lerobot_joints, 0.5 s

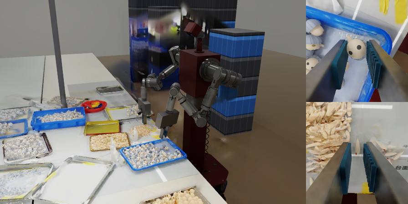R joints 158 -110 18 49 58 -95 -116, 386 -57 20, 0 0 -100, 3 -100 0, 14. L joints -108 -96 115 -121 -9 128 36, 373 277 66, 15 -15 -98, -92 -39 -8, 22. Camera 942 1681 839, -32 -88 -34, -94 34 0
{"right_j1.pos": 158.0, "right_j2.pos": -110.3, "right_j3.pos": 17.9, "right_j4.pos": 49.5, "right_j5.pos": 57.7, "right_j6.pos": -94.7, "right_j7.pos": -116.5, "right_grip.pos": 19, "left_j1.pos": -108.0, "left_j2.pos": -95.6, "left_j3.pos": 115.5, "left_j4.pos": -121.4, "left_j5.pos": -8.7, "left_j6.pos": 128.2, "left_j7.pos": 35.6, "left_grip.pos": 30}

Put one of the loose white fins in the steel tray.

{"right_j1.pos": 157.3, "right_j2.pos": -109.9, "right_j3.pos": 17.5, "right_j4.pos": 49.5, "right_j5.pos": 57.5, "right_j6.pos": -94.4, "right_j7.pos": -116.9, "right_grip.pos": 19, "left_j1.pos": -108.0, "left_j2.pos": -95.6, "left_j3.pos": 115.5, "left_j4.pos": -121.4, "left_j5.pos": -8.7, "left_j6.pos": 128.2, "left_j7.pos": 35.6, "left_grip.pos": 20}
